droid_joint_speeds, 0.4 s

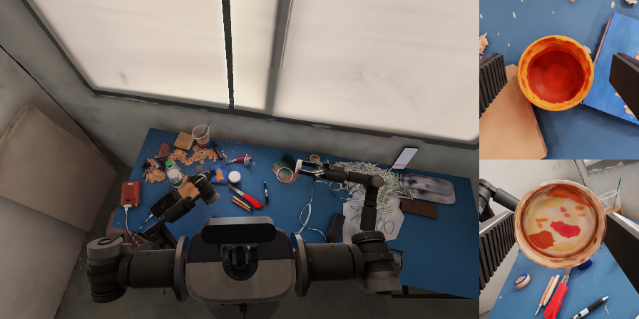R joints -95 61 113 -98 119 91 -49, 428 -279 240, 26 97 0, 85 -23 -47, 63. L joints 57 96 -34 -99 5 111 -67, 489 188 60, 49 11 -86, 24 -97 1, 73. Camera -80 -3 1310, 46 0 -89, -4 -100 -1

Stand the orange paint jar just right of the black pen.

[0.00, 0.00, 0.00, 0.00, 0.00, 0.00, 0.00, 0.23, 0.06, -0.03, 0.03, 0.07, 0.02, -0.12, -0.03, 0.01]
